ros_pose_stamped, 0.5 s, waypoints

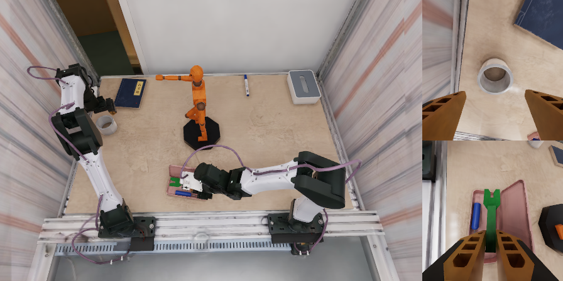R 138 63 70, 30 60 -74, 95 -16 25, 14. L 440 462 96, 5 1 -100, 33 -94 0, 93. Camera -171 4 939, 50 -1 -87, -2 -100 0
right_pose: {position: {x: 0.1382, y: 0.0631, z: 0.0697}, orientation: {x: -0.683, y: -0.636, z: -0.336, w: 0.129}}
right_gripper: {position: 0.0137}
left_pose: {position: {x: 0.4401, y: 0.4619, z: 0.0964}, orientation: {x: -0.985, y: -0.168, z: -0.024, w: 0.003}}
left_gripper: {position: 0.0926}

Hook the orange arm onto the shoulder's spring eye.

right_pose: {position: {x: 0.1383, y: 0.0646, z: 0.0477}, orientation: {x: -0.690, y: -0.621, z: -0.322, w: 0.189}}
right_gripper: {position: 0.0000}
left_pose: {position: {x: 0.4405, y: 0.4620, z: 0.0515}, orientation: {x: -0.987, y: -0.164, z: -0.006, w: 0.003}}
left_gripper: {position: 0.0932}
